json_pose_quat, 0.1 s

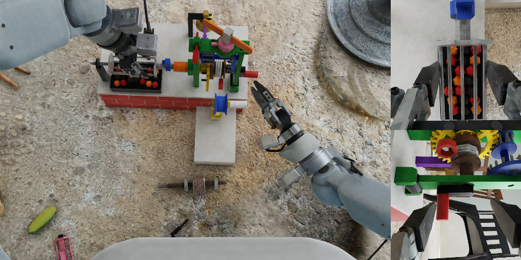R 479 -135 201, 80 59 10, -13 1 99, 63. L 531 127 204, -1 -31 -95, -100 5 -1, 48. Camera 104 12 1201, 26 0 -97, -1 -100 0
{"right": {"position": [0.479, -0.135, 0.201], "rotation": [0.362, 0.277, 0.610, 0.648], "gripper": 0.063}, "left": {"position": [0.531, 0.127, 0.204], "rotation": [0.112, 0.680, -0.716, 0.113], "gripper": 0.048}}

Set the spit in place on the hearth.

{"right": {"position": [0.478, -0.135, 0.201], "rotation": [0.363, 0.277, 0.610, 0.648], "gripper": 0.064}, "left": {"gripper": 0.011}}
